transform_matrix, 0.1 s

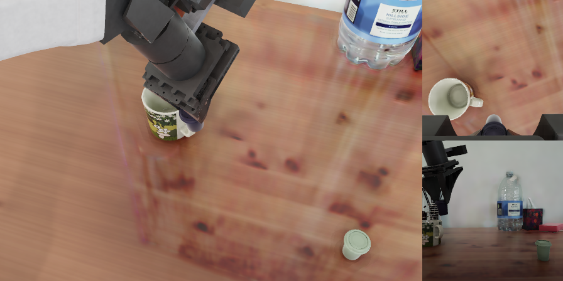R 337 -174 144, 45 -18 -87, -35 -94 1, 33. Camera -40 -319 621, 57 17 -80, 29 -96 0
matrix: 0.821 -0.350 0.451 0.337 -0.300 -0.937 -0.180 -0.174 0.485 0.013 -0.874 0.144; gripper: 0.033

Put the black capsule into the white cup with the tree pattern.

matrix: 0.836 -0.259 0.484 0.382 -0.224 -0.966 -0.131 -0.124 0.501 0.001 -0.865 0.151; gripper: 0.022
